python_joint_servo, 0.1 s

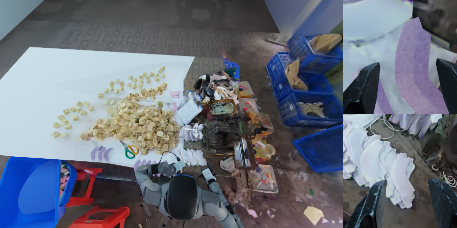R joints 44 -49 8 -46 12 12 -4, 178 -174 121, 83 24 -51, 44 -84 31, 38. L joints -38 39 -67 -25 -78 58 43, 170 10 13, 25 -35 -90, -82 -57 -1, 49. Camera 56 53 1109, 46 3 -89, 8 -100 0
right.servo_j([0.765, -0.849, 0.141, -0.800, 0.212, 0.202, -0.077])
right.gripper.move(0.038)
left.servo_j([-0.671, 0.677, -1.174, -0.436, -1.358, 1.011, 0.748])
left.gripper.move(0.049)

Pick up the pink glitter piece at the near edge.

right.servo_j([0.698, -0.846, 0.259, -0.764, 0.044, 0.186, -0.108])
right.gripper.move(0.037)
left.servo_j([-0.666, 0.669, -1.185, -0.426, -1.355, 1.014, 0.744])
